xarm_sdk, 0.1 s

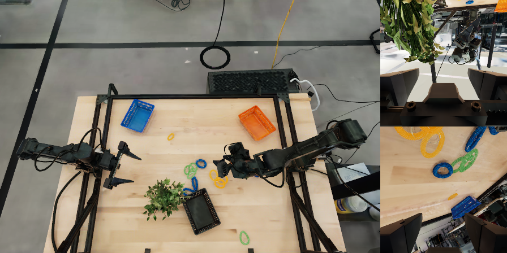R -1 -108 116, 37 66 -66, -49 74 47, 56. L -58 227 191, -25 -97 -2, 97 -25 4, 80. Camera -269 15 1066, 41 0 -91, -1 -100 -1
right.set_servo_cartesian([-1.2, -108.4, 116.3, 144.5, 36.4, -169.4])
right.set_gripper_position(597)
left.set_servo_cartesian([-57.6, 226.9, 190.9, 119.3, 87.5, 14.7])
left.set_gripper_position(850)

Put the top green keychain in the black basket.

right.set_servo_cartesian([2.9, -88.9, 102.6, 149.5, 26.8, -174.7])
right.set_gripper_position(536)
left.set_servo_cartesian([-57.6, 226.9, 190.9, 120.7, 87.5, 16.1])
